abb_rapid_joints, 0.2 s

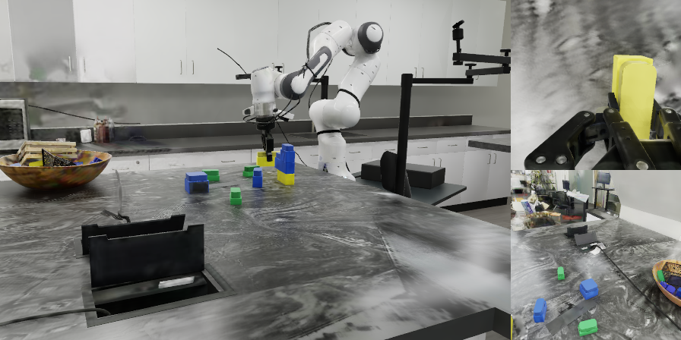R joints -22 -40 -14 -170 -10 125 13, 224 -148 51, -9 6 -99, 65 76 -1, 32. Camera 1552 961 325, -73 -65 -18, -67 75 1
MoveAbsJ [-21.8,-39.5,-13.9,-169.9,-10.2,125.0,13.1], vmax, fine, tool0;
g_MoveTo 31.6;

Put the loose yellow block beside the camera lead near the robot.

MoveAbsJ [-23.1,-40.1,-15.0,-171.6,-11.3,126.6,11.8], vmax, fine, tool0;
g_MoveTo 0.0;
